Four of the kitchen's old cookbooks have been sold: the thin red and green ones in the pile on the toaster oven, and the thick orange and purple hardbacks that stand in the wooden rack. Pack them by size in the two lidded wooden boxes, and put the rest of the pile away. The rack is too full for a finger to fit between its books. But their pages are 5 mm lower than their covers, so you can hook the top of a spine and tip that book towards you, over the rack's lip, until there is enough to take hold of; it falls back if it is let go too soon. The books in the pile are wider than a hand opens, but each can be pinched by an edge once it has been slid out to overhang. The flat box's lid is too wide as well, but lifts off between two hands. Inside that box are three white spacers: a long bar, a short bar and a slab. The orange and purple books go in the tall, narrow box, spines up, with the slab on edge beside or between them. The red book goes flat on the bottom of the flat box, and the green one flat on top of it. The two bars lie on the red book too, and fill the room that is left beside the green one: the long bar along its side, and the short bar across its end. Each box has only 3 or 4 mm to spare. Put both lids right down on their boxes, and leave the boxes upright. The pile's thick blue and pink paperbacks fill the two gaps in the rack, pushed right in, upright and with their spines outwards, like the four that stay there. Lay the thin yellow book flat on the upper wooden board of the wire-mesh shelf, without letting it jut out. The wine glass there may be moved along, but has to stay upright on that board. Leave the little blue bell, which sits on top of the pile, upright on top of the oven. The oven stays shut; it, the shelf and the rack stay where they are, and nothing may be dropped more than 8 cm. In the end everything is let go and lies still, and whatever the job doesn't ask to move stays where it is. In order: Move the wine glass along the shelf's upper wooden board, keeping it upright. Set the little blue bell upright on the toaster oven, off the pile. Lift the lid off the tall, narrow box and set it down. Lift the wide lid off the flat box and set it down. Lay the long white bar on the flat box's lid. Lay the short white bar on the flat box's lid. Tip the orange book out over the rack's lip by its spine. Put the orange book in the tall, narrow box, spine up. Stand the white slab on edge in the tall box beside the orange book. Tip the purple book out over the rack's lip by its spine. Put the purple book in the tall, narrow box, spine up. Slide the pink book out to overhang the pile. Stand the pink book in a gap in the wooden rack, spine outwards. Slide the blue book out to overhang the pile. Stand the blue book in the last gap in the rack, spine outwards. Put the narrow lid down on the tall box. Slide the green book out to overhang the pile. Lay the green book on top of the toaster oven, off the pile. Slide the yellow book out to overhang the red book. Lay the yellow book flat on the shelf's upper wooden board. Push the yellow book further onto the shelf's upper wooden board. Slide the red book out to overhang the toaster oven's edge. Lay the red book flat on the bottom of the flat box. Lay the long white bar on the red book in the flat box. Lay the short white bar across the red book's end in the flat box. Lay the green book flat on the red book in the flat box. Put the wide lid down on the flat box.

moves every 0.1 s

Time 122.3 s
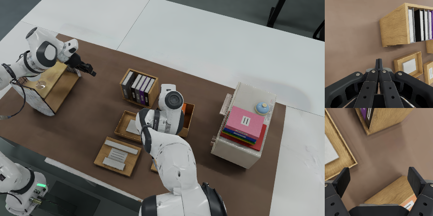C560 R490765403483589542570481568086e505665267 L402749446555584502575452454001e324664337

R460539485499470513500
R458544476500472517500
R457547470500473520500
R462544472500477518500
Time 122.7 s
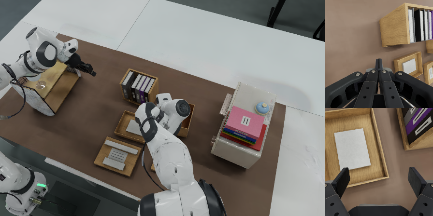C560 R475775393455584532549493587087e504665269 L402749446555584502575452454001e324664337

R469539477500481516500
R478531486500486513500
R483526492501489510500
R490521498501493507500
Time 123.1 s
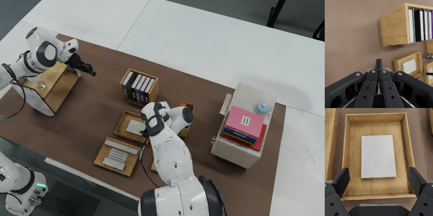C560 R466782385440577523535500594087e504666272 L402749446555584502575452454001e324664337

R495518502501496505500
R499514505501498503500
R502512507
R503511508
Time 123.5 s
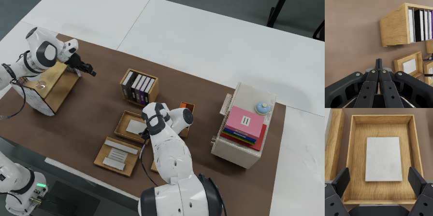C560 R465783384438575521533501595087e504667273 L403749446555584502575452454001e324664337

R504511509
R504511509
R504510508
R503508508
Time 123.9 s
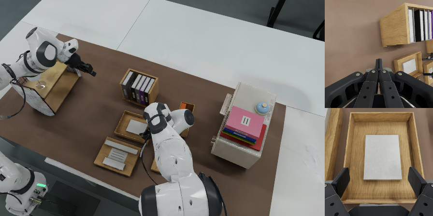C560 R466786384437575521533501595087e504667275 L403749446555584502575452454001e324664337

R501504507
R499500506
R498498504
R499497501
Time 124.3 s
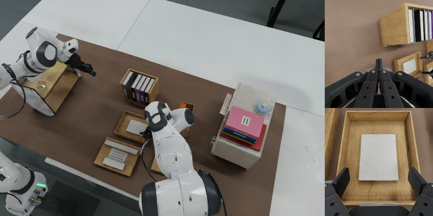C560 R465787386437574522532500595087e504668277 L403749446555584502575452454001e324664337

R500498499
R501499498
R501499498
R501499498
R501499498
R501499498
R501499498
R501499498
R501499498
R501507498
R501514498
R501519498
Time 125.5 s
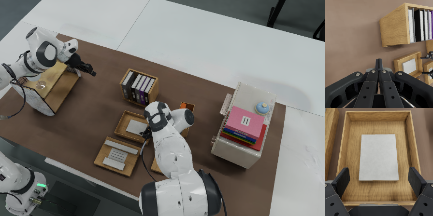C560 R466787386437574522533501594087e504668277 L403749446555584502575452454001e324664337

R500517499
R500518501
R499517502
R499517503
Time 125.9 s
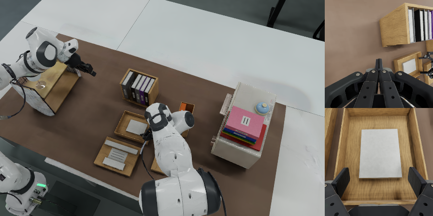C560 R466790385437574522534501594087e504669278 L403749446555584502575452454001e324664337

R498518503
R498517503
R498517503
R498515503
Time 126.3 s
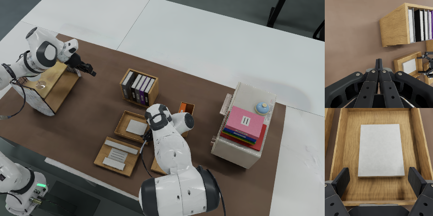C560 R466794385437574522534501594087e504670280 L403749446555584502575452454001e324664337

R498511504
R498509504
R498507504
R498506505
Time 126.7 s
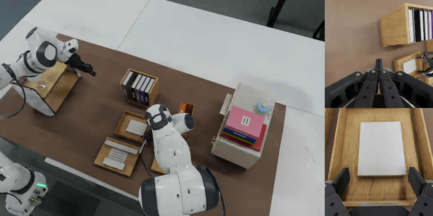C560 R466795385437574522534501594087e503670281 L403749446555584502575452454001e324664337

R498506505
R498505504
R499504504
R499502504
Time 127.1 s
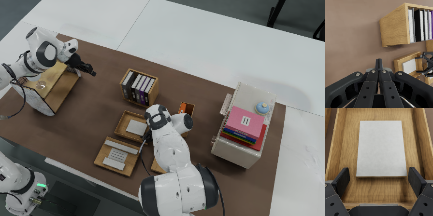C560 R466796385437575522533500594087e503671282 L403749446555584502575452454001e324664337

R500500503
R500499502
hold
hold
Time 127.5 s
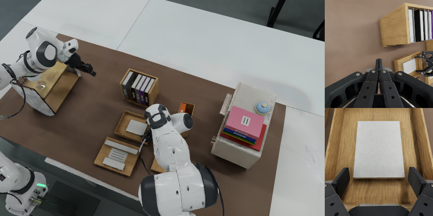C560 R465796386437575522533500595087e503671282 L403749446555584502575452454001e324664337

hold
hold
R501499499500500500460
R500499499500500500460
R500499499500500500460
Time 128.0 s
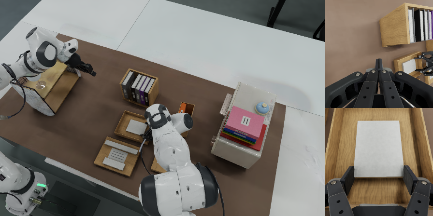C560 R466796386437575522533500594074e503671282 L403749446555584502575452454001e324664337

R500499499500500500460
R500499499500500500460
R500499499500500500460
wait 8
R500486499
R500472499
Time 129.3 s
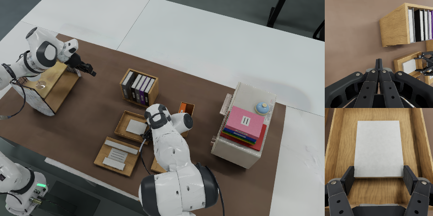C560 R465796386437574522533500594074e503671282 L403749446555584502575452454001e324664337

R505458498500500498490
R510448497499500495490
R523442494498500488490
R534441491497500482490
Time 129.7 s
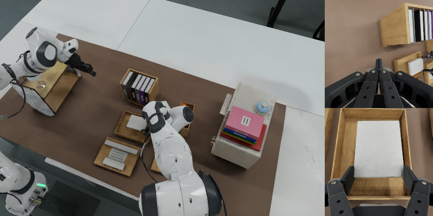C560 R469783388443579523532496595074e504667274 L403749446555584502575452454001e324664337

R544442489497501477490
R549443487497502475490
R552445486497502474490
R553446487497502473490
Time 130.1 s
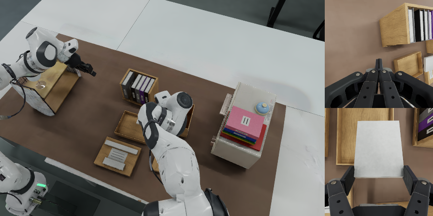C560 R481768387463590522531490595074e506663263 L403749446555584502575452454001e324664337

R555447489498502473490
R556446492498502472490
R556446494498502472490
R556445495498503471490
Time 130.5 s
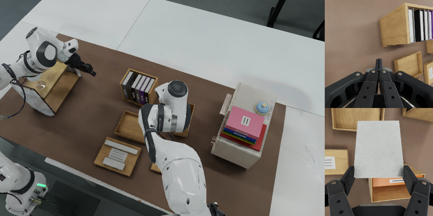C560 R497753385489597521526482595074e507662254 L403749446555584502575452454001e324664337

R555446497498503471490
R555446497498504470490
R552454500496504470490
R548462502494505470490
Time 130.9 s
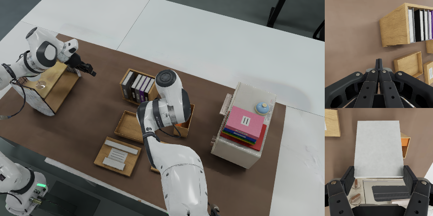C560 R514736383522596518520477595074e507661252 L403749446555584502575452454001e324664337

R540478508490506470490
R534492515487508469490
R525513526483510469490
R518528534480511469490
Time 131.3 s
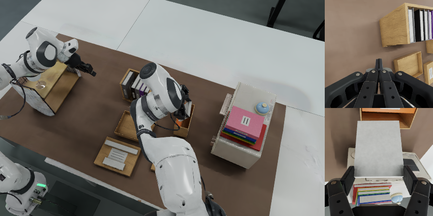C560 R523733382550587504519485597074e505663261 L403749446555584502575452454001e324664337

R512534537481511472490
R507533537483510475490
R505524532487508479490
R505513526491507483490
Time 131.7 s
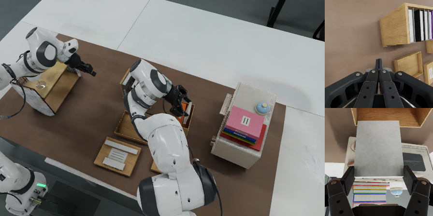C560 R524744389566573484524500597074e502672283 L403749446555584502575452454001e324664337

R504503519495505487490
R504496514498504489490
R504492510500503491490
R504491508501502492490
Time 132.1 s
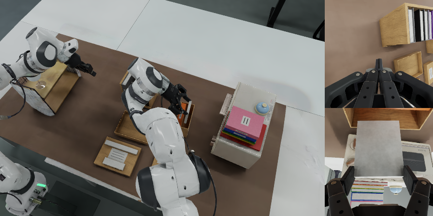C560 R525746392569569479527503596074e500677291 L403749446555584502575452454001e324664337

R504492507501502493490
R504493506501502493490
R504494506501501494490
R503495507501501494490
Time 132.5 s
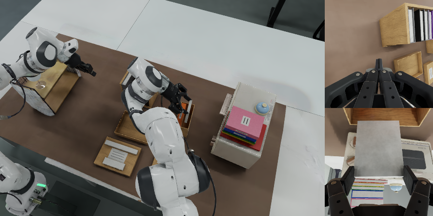C560 R525745392571568479527502596074e500678292 L403749446555584502575452454001e324664337

R502497506501501495490
R501499504501501496490
R501500503
hold
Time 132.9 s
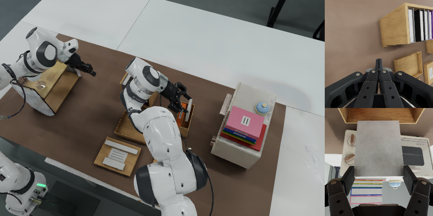C560 R525745393573565479528500596074e498679293 L403749446555584502575452454001e324664337

hold
R501498499
R500499498
R500500498
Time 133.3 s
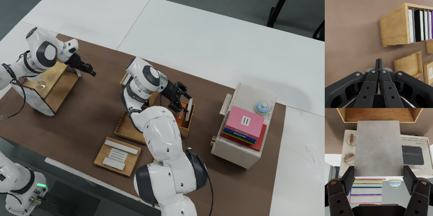C560 R525745394573564478528500596074e498679294 L403749446555584502575452454001e324664337

R500500498
R500500498
R500500498
R500500498
R500510497
R501520497
R501530497
R502537499
R502541500501500502490
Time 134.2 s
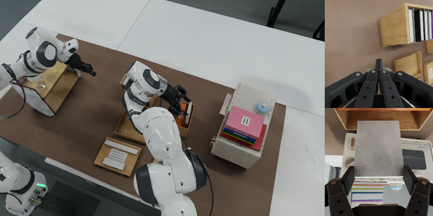C560 R525751392574564478528501596074e498680294 L403749446555584502575452454001e324664337

R503542501
R504542502502500503490
R504542502502500503490
R503531502502500503490
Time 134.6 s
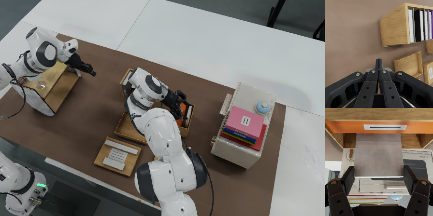C560 R526761392573564478528501596074e499681295 L403749446555584502575452454001e324664337

R503528501
R503526501
R504525501
R503521502
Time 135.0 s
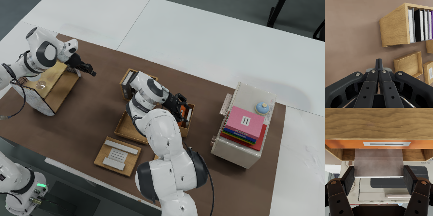C560 R527767392573565478528501596074e499681296 L403749446555584502575452454001e324664337

R504519502
R505517502
R505517502
R506517502
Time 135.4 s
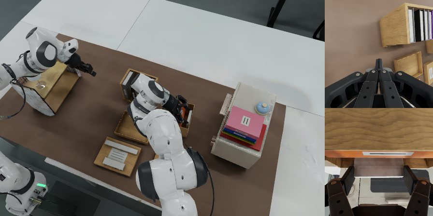C560 R527769391573565478528501596074e499682297 L403749446555584502575452454001e324664337

R506517502
R506517502
R506516502
R506513502
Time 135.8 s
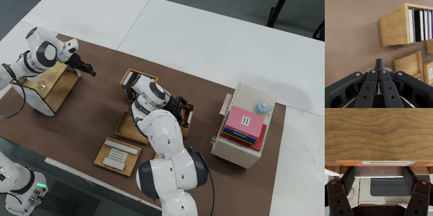C560 R528772391573565478528501596074e500682297 L403749446555584502575452454001e324664337

R505511503
R505509503
R504508503
R504508503
R504508503
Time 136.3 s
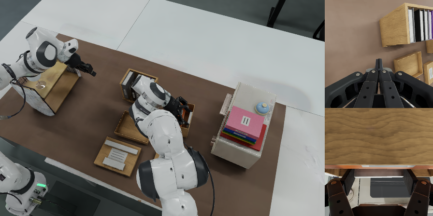C560 R528773391572566479528500596074e500682297 L403749446555584502575452454001e324664337

R504507502
R503505502
R502502501
hold
